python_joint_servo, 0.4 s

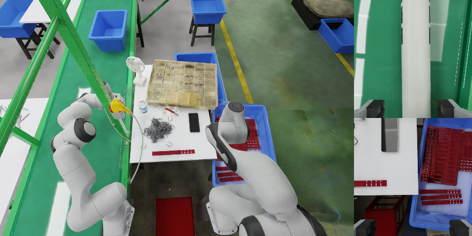R joints 0 -38 1 -159 0 120 46, 326 -305 297, -2 0 -100, -1 -100 0, 78. L joints 32 58 -31 -80 34 128 28, 709 420 40, -2 1 -100, 15 -99 -1, 55. Camera -92 -24 1217, 51 -3 -86, -5 -100 1
right.servo_j([0.004, -0.667, 0.017, -2.775, 0.006, 2.095, 0.805])
right.gripper.move(0.078)
left.servo_j([0.556, 1.017, -0.533, -1.395, 0.594, 2.229, 0.489])
left.gripper.move(0.055)

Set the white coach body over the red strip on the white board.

left.servo_j([0.534, 1.078, -0.518, -1.345, 0.607, 2.266, 0.480])
left.gripper.move(0.057)
